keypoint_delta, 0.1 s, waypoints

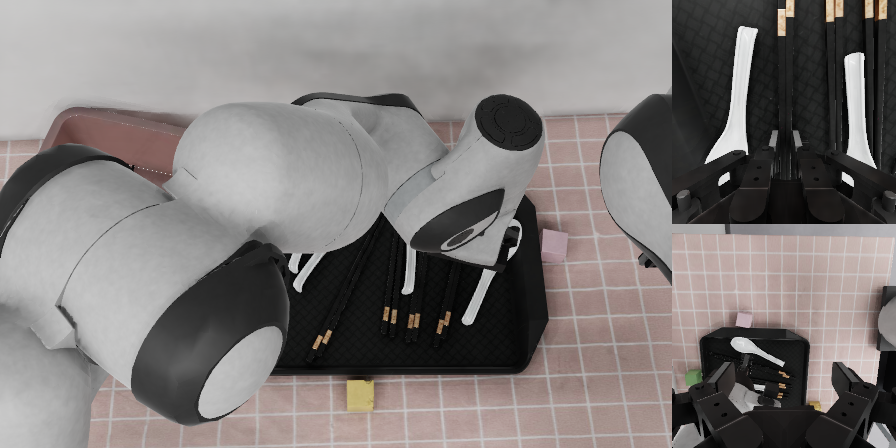R 299 702 323, 0 100 -2, 4 -2 -100, 85. L 172 994 412, 0 100 1, -96 0 26, 11. Camera 1026, 0 91 41, 100 0 0

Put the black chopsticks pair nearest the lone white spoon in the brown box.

L497447496509500493488500499
